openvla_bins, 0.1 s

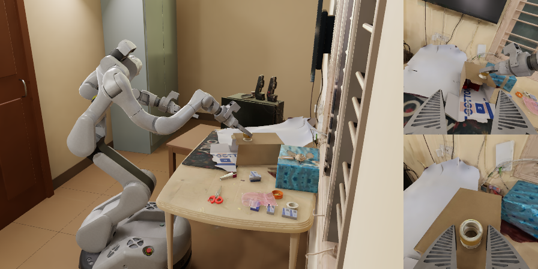R 263 -10 2101, 71 50 49, 38 31 -87, 68. L -28 -110 2191, 94 34 0, -1 4 -100, 119. Camera 894, 0 -94 -34

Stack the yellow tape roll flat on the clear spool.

119 118 121 129 130 124 147 128 128 128 128 128 128 252
